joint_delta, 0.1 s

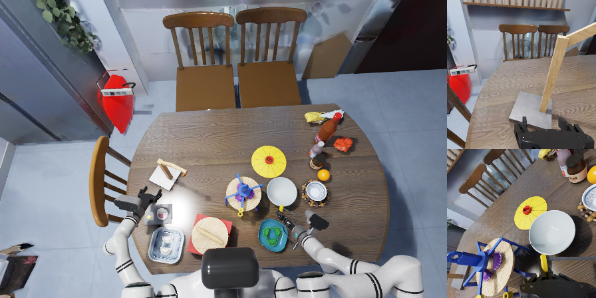R joints 4 48 -159 -130 -37 33 155, 278 -247 145, 65 28 -70, -30 -75 -58, 8. L joints 3 -121 60 95 126 63 -130, 417 320 122, 78 -22 -59, -26 -97 3, 64. Camera 71 -10 1302, 42 -1 -91, -5 -100 -2

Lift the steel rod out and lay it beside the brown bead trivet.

R573506442511589558428492
